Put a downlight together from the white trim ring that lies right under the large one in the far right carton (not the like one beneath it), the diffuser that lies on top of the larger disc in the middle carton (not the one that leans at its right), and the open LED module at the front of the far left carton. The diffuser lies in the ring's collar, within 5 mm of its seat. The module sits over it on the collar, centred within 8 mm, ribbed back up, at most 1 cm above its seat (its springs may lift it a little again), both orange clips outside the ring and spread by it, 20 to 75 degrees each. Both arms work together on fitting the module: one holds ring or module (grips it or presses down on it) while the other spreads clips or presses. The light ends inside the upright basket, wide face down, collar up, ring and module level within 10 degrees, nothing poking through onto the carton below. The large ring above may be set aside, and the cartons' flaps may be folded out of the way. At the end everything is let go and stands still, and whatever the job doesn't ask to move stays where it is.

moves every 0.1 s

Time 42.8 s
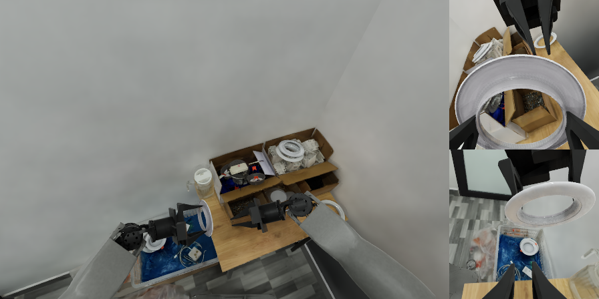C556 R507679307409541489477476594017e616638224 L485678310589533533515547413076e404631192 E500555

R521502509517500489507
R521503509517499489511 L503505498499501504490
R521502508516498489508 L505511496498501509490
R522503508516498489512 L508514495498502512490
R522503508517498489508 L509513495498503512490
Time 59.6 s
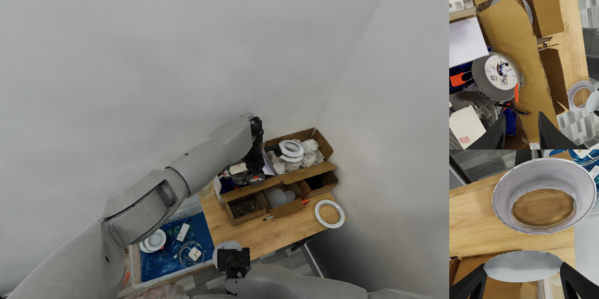C556 R509731294500588547400501499068e604642237 L531692359517595474503473404029e456619290 E500555

R495509503 L504508499
R496509503 L500510499e502500500
R496507502 L501508498
R497506502 L502506497
R497505502 L502505499
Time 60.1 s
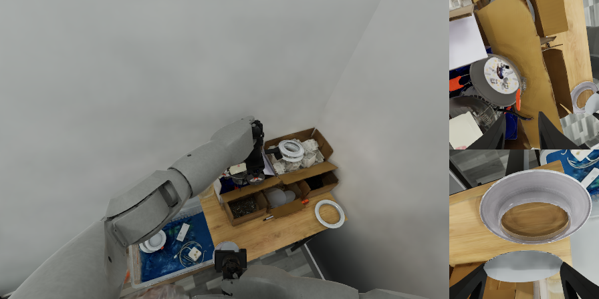C556 R506735294500588547400501499068e601643237 L531695359516595475504474404029e457619290 E500555

R497505502 L502505499
R497506503 L503505498
R498503503 L503504498
R500500503 L502503498
R501499503 L501502498
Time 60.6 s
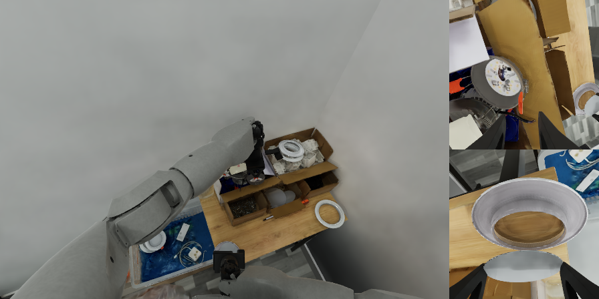C556 R505737294500588547400501499068e599643237 L532696359516596475503474403029e459619290 E500555

R502499503 L501501498
R502499503 L501501499
R502499503 L501501499
R501499502
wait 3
R498507496495501503490 L501509498493499497500
R495514492490502506490 L503517497486498494500
R498515494493502503490 L504519495490498497500
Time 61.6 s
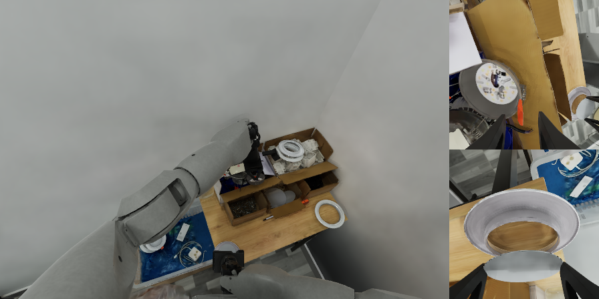C556 R504740293496591541400496501068e598644236 L531702358521591465504463407029e464619290 E500555

R501513497 L506515495
R497509496 L508509496
R496505497 L504507497
R498502498 L501507497
L501507497
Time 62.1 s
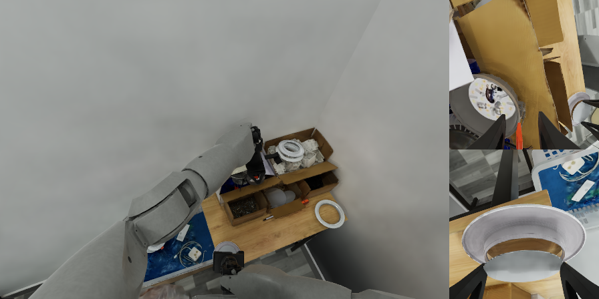C556 R504743292497592540400496501068e597644236 L534705356521591464503462407029e469619290 E500555

L501508497
L501508497
L503507496
L503507496
L501504498500500499471
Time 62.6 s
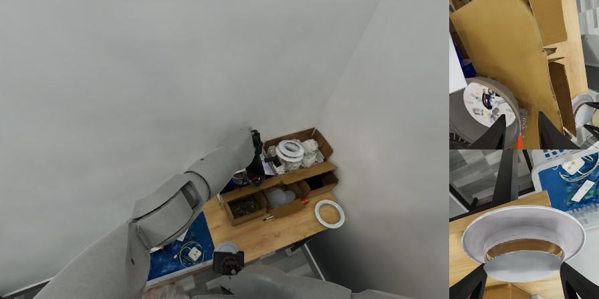C556 R504743292497592540400496501068e597644236 L535709355521591464503462407023e470620289 E500555

L500502499500500500471
L500501500500500500484
L500500500500500500493
L499500500500500500493
L500500500500500500493
L500500500
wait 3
R499501499500500500505 L498494499
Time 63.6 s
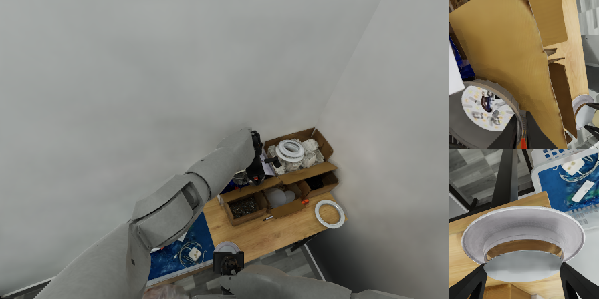C556 R504743292497592540400496501068e597644236 L535709354521591464503463407008e469620289 E500555

R499503498 L496488498
R499503498500500500514 L495484497
R499501499 L492486497501500500493
R499500500500500500506 L492487497504502496493
L493486496506504493493
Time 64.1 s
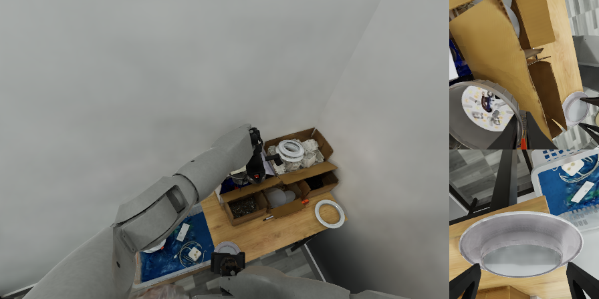C556 R504744291497592540400496501079e597644236 L534701353524591467499466406008e460622287 E500555

R502485499500500504484 L492486495506504492493
R503470498499501507486 L492487496506504493493
R505477498499501505493 L494492497504503496493
R513485500494505503500 L492490495503502494493
R514484498487508505500 L491484494504502491493
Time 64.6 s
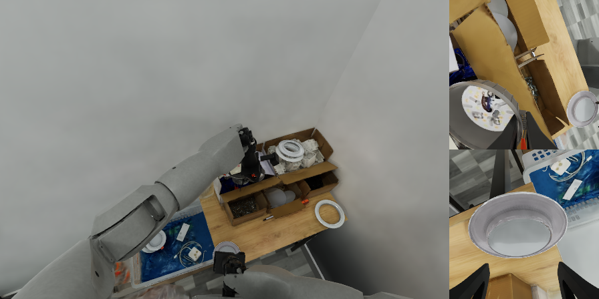C556 R504735290490594534401487507063e603643234 L532694351534590473490474404008e448625282 E500555

R514480498485510507506 L485481489504501490493
R517484498486510506506 L475485490504499491493
R518487497485510505506 L472490488503497490493
R517488494484509506500 L472494487501496490493
R516488495485509507500 L473497485500496490493
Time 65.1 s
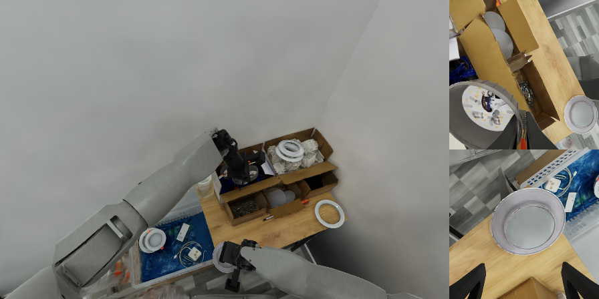C556 R510726289482598510407480529071e610640232 L522686347551583479490481402008e432629271 E500555

R518488497486509506500 L473499485500495491493
R520489497485509506505 L473499486500494491493
R520490497485509507505 L473499486499494491493
R520490497486509508506 L474500486499494491493
R520490497486510508500 L475500487499494492493
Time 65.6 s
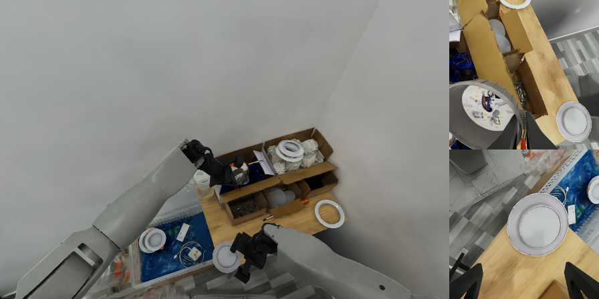C556 R517720288468594489417478551077e616638230 L510684342567573485498482402008e420632257 E500555

R520490496486510509500 L476500487499493492493
R520490496487509509500 L477500487500493492493
R520490497487509509505 L477500486500492492493
R519490498487509510505 L477501486499492493493
R517489500489509511505 L478501485499493493493
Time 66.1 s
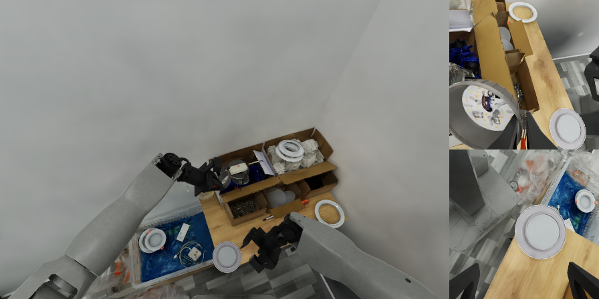C556 R524713287448582475431477569082e623634226 L499683337578562495509481402008e412634242 E500555

R519490500489509511500 L480500485499493493493
R518489501489509512505 L481499485499492492493
R517488502490509513500 L481500485499492492493
R514486505491509514500 L483501481498492493493
R513485506491509514500 L486501478498492493493
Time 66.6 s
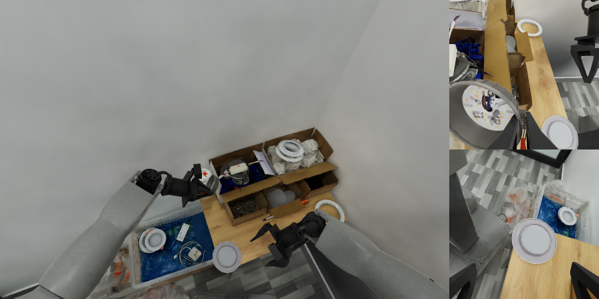C556 R530706289426561472450477583087e628632222 L489681332586551507521478405008e407635227 E500555

R510485509492508514500 L490500476498493492493
R507484511493507515500 L491501475498493492493
R503483513494506516500 L495502474498493492493
R500483514494505517500 L500501473497494491493
R498484516494505517500 L504502471497494491493
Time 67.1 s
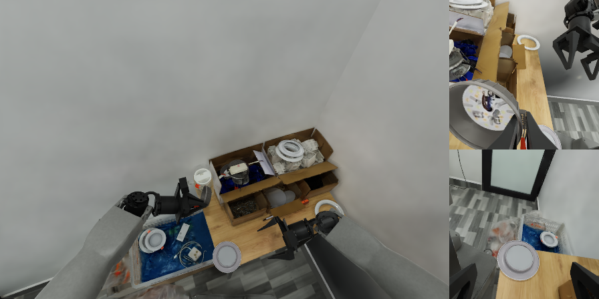C556 R533697294409533475467477591087e628632222 L486681321591539517529471409008e406635211 E500555

R494483518494505518500 L505501472497494491493
R492481519495505519500 L510500472496494490493
R492481521496505518500 L511501473496494490493
R486481521499503514500e475513506 L512500474496494491493
R478479521502501511500e472514507 L512500474496494491493
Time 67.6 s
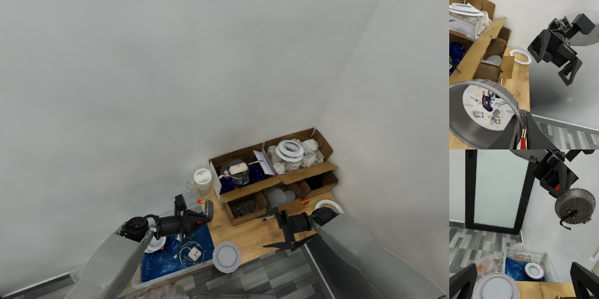C556 R529689303402505480480476595087e620636225 L490681309593525525534460415008e411635195 E500555

R466485510502501507500 L511500475496494491493
R460494497 L511500475495494491493
R476498495 L508500484497496494493
R480499494 L507500486498497495493
R480499496e484507494 L506498488498496495493e504497485
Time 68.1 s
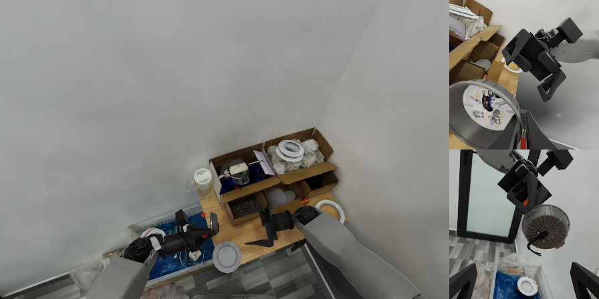C556 R515687303402502480481474595087e611641225 L493681300593516532535451420008e416635184 E500555

R479498497e482508494 L505498488497495495493
R483496497 L504500489498498497493
R485497495 L505500491498499498493
R489498499 L504498493499498498493
R490499499 L504497494499498497493
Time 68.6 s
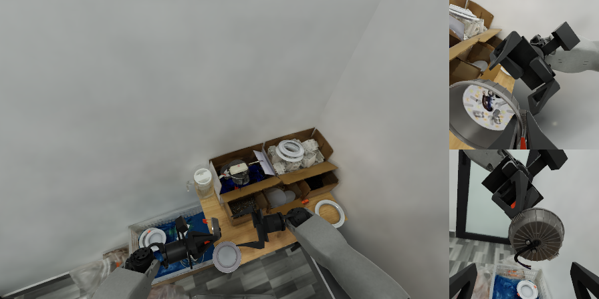C556 R508687302402501480481474595087e606643224 L495681296593513535536447424008e417634179 E500555

R491498499 L503499494499498497493
R491498499 L503500494
R491498499e490504496 L502500495499499498493
R491498498e489504496 L502499495499498498493
R491498498 L502499496499498498493
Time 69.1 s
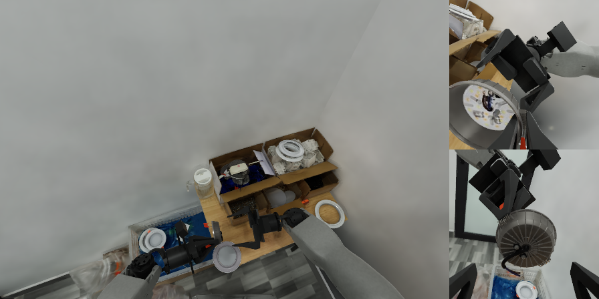C556 R504687302402501481481474595087e603644223 L496681293592511537537444426008e419633177 E500555

R494498499 L503499496
R498498500 L502498498
L501498500
L501498500
L501498500
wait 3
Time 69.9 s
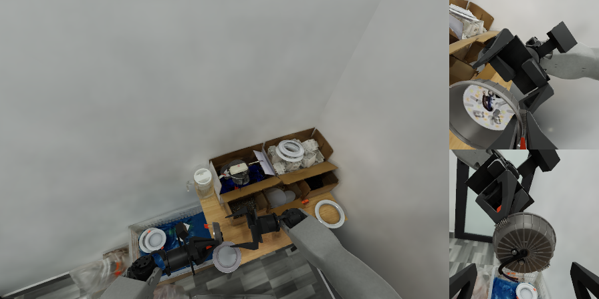C556 R503686301402501481481474595087e602644222 L497681293592510538537443426008e419633176 E500555

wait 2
R491500499
R484499498500500499500
R483498497
R484497496
R488499498
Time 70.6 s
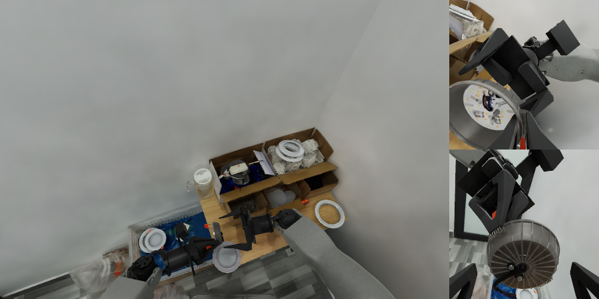C556 R498686300402502481481474595087e600645222 L497681293592510538537443426008e420633176 E500555

R490499498
R492499498
R492499498
R492500498
R491500498
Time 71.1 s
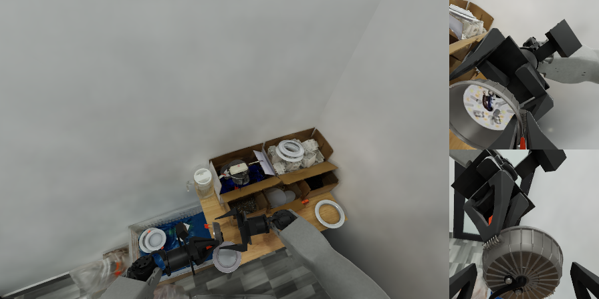C556 R494686300402502481481474595087e598646222 L497681293592510538537443426008e420633176 E500555

R491500498
R494500499500500500473
R497499500500500499473
R499500500499501500478
R500500500500501500478e496501497
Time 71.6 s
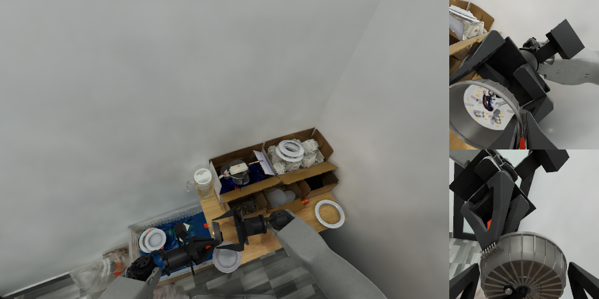C556 R492686299402503481481474595082e596646222 L496681293592510538537443426008e419633176 E500555

R500501499500500500478
hold
hold
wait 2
L500500501500500500514
hold
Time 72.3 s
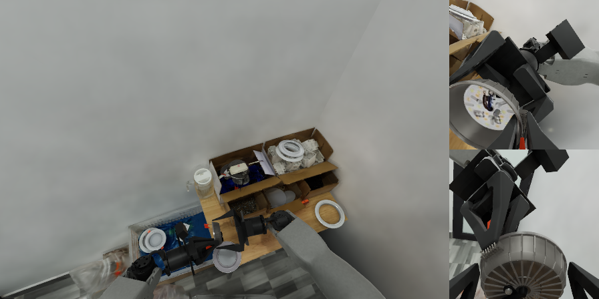C556 R492686299402502481481474595082e596646221 L496681293592510538537443426013e420633175 E500555

hold
L500501499500500500492
R502500501 L500501499500500500491
R502500501 L500501500499500500494
hold
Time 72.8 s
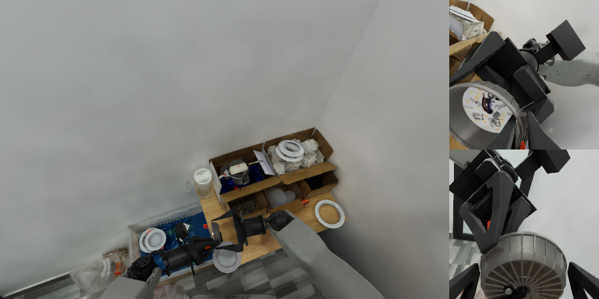C556 R492686299402502481481474595082e596646221 L496681293592510538537444426010e420633175 E500555

hold
hold
L500500499500500500511
L500500500500500500511
L500500500500500500507
hold
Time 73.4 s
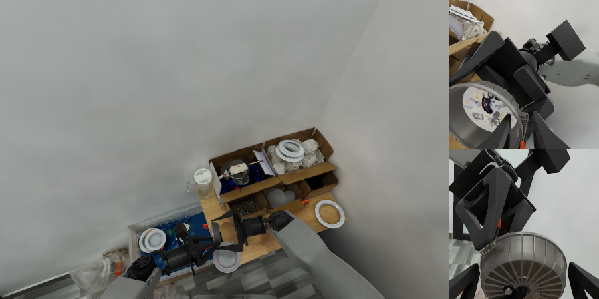C556 R492686299402502481481474595082e596646221 L496681293592510538537443426020e420633175 E500555

hold
hold
L500500500500500500512
L500500500500500500512
L500500500500500500507
hold
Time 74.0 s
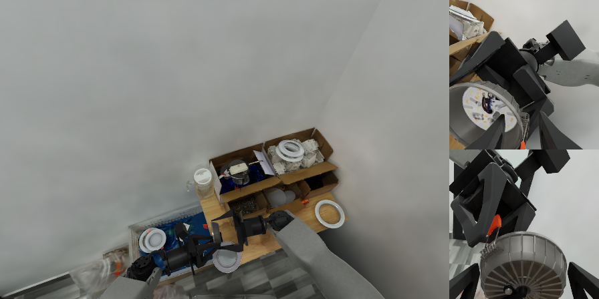C556 R492686299402502481481474595082e596646221 L496681293592510538537443426031e419633175 E500555

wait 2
L491500496
L482499493
L474498489
L470499486
R501505498502498495490 L475501487499499501500
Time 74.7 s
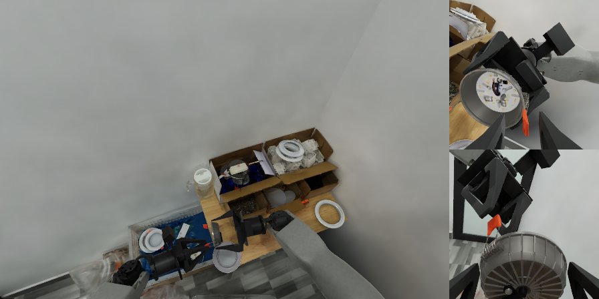C556 R492686299402503480480474594082e596646221 L487680290592510539537443427031e416629172 E500555

R503510497505495490490 L481504488498497500500
R504512496507492487490 L489505492497494499491
R506511499508492486490 L495506493496491498491
R506511500509492485490 L498507495495489497485
R506512499509492485490 L499507495495489496491
